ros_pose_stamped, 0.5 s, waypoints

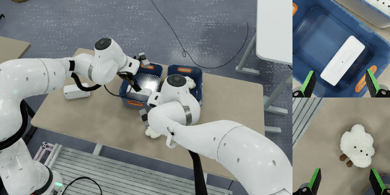R 355 -86 103, -4 9 -100, 79 61 2, 89. L 538 104 138, 27 -27 -93, -76 -65 -3, 89. Camera -109 -130 1016, 54 15 -83, 27 -96 0
right_pose: {position: {x: 0.3553, y: -0.0864, z: 0.1033}, orientation: {x: -0.440, y: -0.897, z: -0.030, w: 0.038}}
right_gripper: {position: 0.0894}
left_pose: {position: {x: 0.5382, y: 0.1038, z: 0.1378}, orientation: {x: 0.891, y: -0.412, z: 0.181, w: 0.068}}
left_gripper: {position: 0.0894}

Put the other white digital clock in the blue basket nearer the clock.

right_pose: {position: {x: 0.3597, y: -0.0358, z: 0.0883}, orientation: {x: -0.410, y: -0.912, z: -0.001, w: -0.001}}
left_pose: {position: {x: 0.5087, y: 0.2475, z: 0.1286}, orientation: {x: 0.875, y: -0.462, z: 0.134, w: 0.056}}
